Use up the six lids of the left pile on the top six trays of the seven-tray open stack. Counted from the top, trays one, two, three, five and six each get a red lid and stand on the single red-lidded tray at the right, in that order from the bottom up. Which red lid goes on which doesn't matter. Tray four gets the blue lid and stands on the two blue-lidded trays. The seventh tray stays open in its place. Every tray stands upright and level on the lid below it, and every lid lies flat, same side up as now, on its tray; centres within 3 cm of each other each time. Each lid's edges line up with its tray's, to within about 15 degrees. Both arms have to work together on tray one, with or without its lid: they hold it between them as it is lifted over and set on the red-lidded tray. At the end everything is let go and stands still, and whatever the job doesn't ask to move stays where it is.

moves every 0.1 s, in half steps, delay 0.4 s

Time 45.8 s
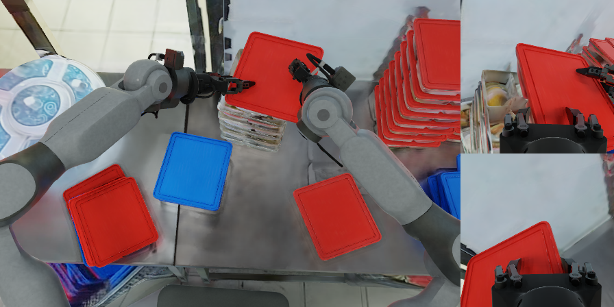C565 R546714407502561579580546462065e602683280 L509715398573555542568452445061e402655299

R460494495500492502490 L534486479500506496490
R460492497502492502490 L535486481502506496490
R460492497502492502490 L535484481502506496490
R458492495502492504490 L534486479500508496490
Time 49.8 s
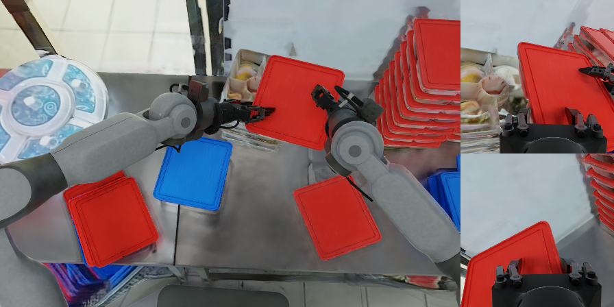C565 R559718391501561579581546464063e616686263 L522720381571555543570452447059e402653298

R472498474500490504490 L553482456502506494504e503518510
R472502472500490504490 L552486452500506494500
R470500470500488504490 L550484452500508494500
R468500474502488504490 L549484456502508494500
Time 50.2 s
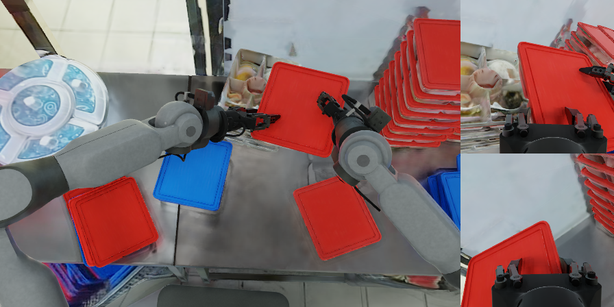C565 R563719387501561579581546464062e619687258 L526722377571555543570452447058e402654298

R468500474502490504490 L551484456502508496500e507514510
R470502472500490504490 L553484454502508496500e507518511
R470502472500488504490 L552482452502508494500
R468502472500488504490 L550484450502506494500
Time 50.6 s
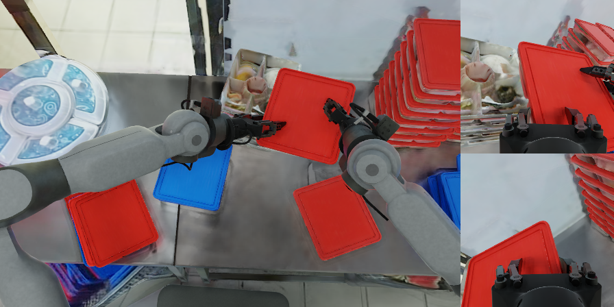C565 R566720382500561579582546464062e621687252 L529723373571555544570452448058e401656299

R466502475500488504490 L549484454502508494500
R468502474500488504504 L551484454502508494500
R468502472500488504500 L550484452502508494500e511516511
R470504470500490504490 L552484450502508494500e511518511
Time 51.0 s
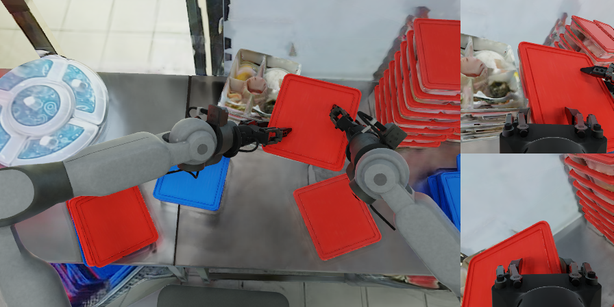C565 R569721378500561579582546465061e623688247 L532724369570556544571452448058e402659300

R468504472500488506490 L550484450502508494500
R464502477500488506504 L547482454502508496500
R466504475500488504500 L549484454502508496500
R466506475502488504500 L551486454502508494500e515516511
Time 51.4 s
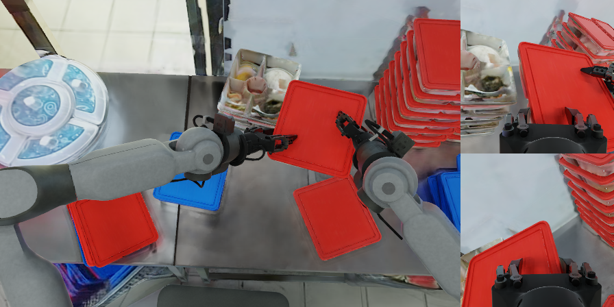C565 R573722374500561579582545465061e625688242 L536725364570555544571452448058e403660301

R468508472500488504500 L550488452502508494500e515522513
R466510471500488504500 L550488450500506494500
R464508473500488504500 L548486452502506494500
R462514477500488504500 L547494456502508494500
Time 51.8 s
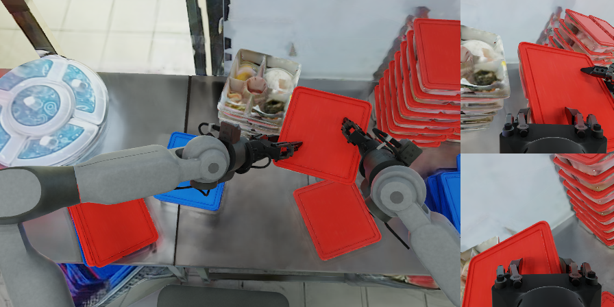C565 R576723370500561579582546465061e627689236 L539726360570555545571452448058e404661302

R460520481500488504500 L543500461502508496500
R458526481500488506500 L541504461502508496500e515524513
R458528479500488506500 L541506459502508496500e515526513
R456524479500488504500 L541504459502508494500
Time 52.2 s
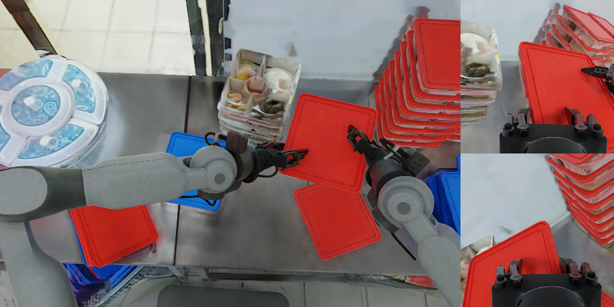C565 R579725366500561579582545465061e628690230 L542728356570555545571452449058e406664304

R456522481500488504500 L541500463502508494500
R457526483498488504500 L539504463502508494500
R456530481498488504500 L539506463502508494500
R454530481500488506500 L539506461502508496500
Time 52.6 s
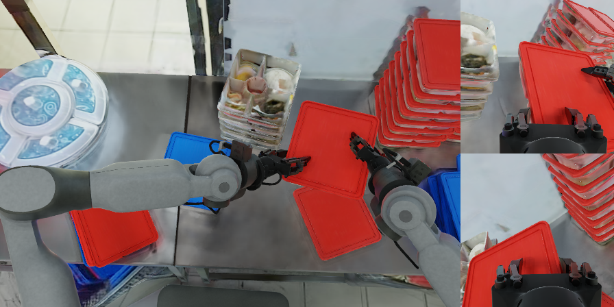C565 R582729363499561580582546466061e628690225 L545733353570556545572452449058e407668305

R455524483500488506500 L537502463502508496500
R455524483498488504500 L539502465502508494500
R455524483500488504500 L539504465502508494500
R454528481500488506500 L539506463502508496500
